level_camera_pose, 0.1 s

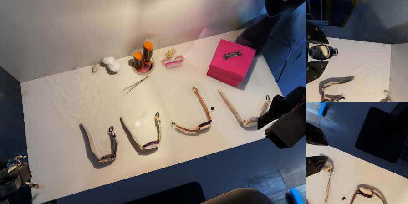R 295 609 144, -8 99 -6, -61 0 79, 22. L -277 500 29, -12 92 37, 95 0 31, 33. Camera 698, 0 94 34, 100 0 0
R574652286492599494439500579022 L431625257488592537595500531033

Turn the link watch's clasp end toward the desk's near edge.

L431626254487592537595500532021
